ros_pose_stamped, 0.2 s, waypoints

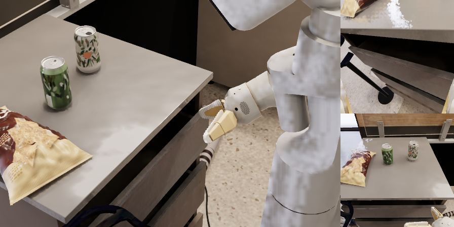R 306 -126 -43, 68 58 -45, 47 -82 -33, 161. Camera -108 744 777, 38 -68 -63, -87 -49 0
pose: {position: {x: 0.3055, y: -0.1263, z: -0.0431}, orientation: {x: -0.840, y: -0.136, z: -0.450, w: 0.270}}
gripper: {position: 0.1608}

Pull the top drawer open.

pose: {position: {x: 0.3294, y: -0.1259, z: -0.0671}, orientation: {x: -0.843, y: -0.128, z: -0.445, w: 0.275}}
